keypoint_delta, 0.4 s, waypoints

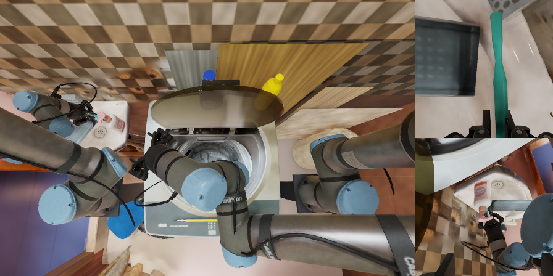R -204 509 94, -68 64 37, -49 -2 -87, 88. L -604 828 325, 6 97 23, 43 -24 87, 16. Camera 761, 1 97 24, 100 -1 0

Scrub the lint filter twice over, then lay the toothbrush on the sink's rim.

R500501501500500499500500499 L518519505490486525518486551
